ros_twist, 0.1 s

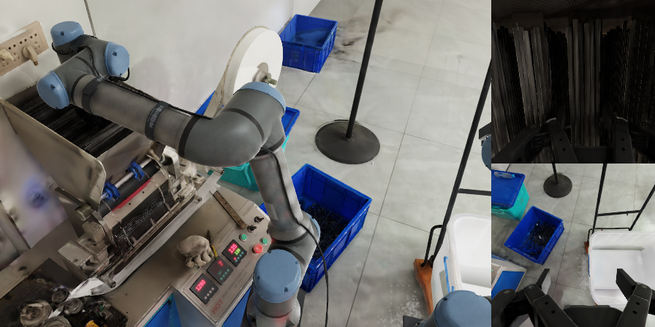R 373 -278 521, 49 1 -87, 2 -100 0, 88. L 252 809 449, 0 0 -100, -35 -94 0, 54. Camera -536 168 1212, 69 17 -70, 24 -97 0

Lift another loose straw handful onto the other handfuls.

right_twist: {linear: {x: 0.000, y: 0.000, z: 0.000}, angular: {x: 0.00, y: 0.00, z: 0.00}}
right_gripper: {position: 0.088}
left_twist: {linear: {x: 0.000, y: 0.002, z: 0.005}, angular: {x: 0.00, y: 0.00, z: 0.00}}
left_gripper: {position: 0.050}
